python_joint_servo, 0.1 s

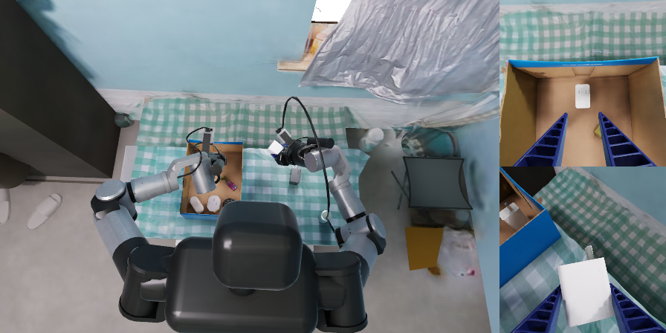R joints -35 -33 24 -81 -60 57 -117, 489 -110 129, 41 54 -74, 74 -66 -7, 55. L joints -52 49 -62 -107 30 73 16, 446 146 145, 53 -1 -85, -1 -100 0, 39. Camera 27 -12 1341, 30 1 -95, 3 -100 0
right.servo_j([-0.616, -0.578, 0.414, -1.420, -1.044, 1.002, -2.043])
right.gripper.move(0.055)
left.servo_j([-0.904, 0.855, -1.083, -1.868, 0.519, 1.275, 0.283])
left.gripper.move(0.039)

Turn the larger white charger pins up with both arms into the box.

right.servo_j([-0.601, -0.571, 0.397, -1.460, -1.079, 1.002, -2.030])
right.gripper.move(0.014)
left.servo_j([-0.930, 0.930, -1.003, -1.863, 0.747, 1.198, 0.390])
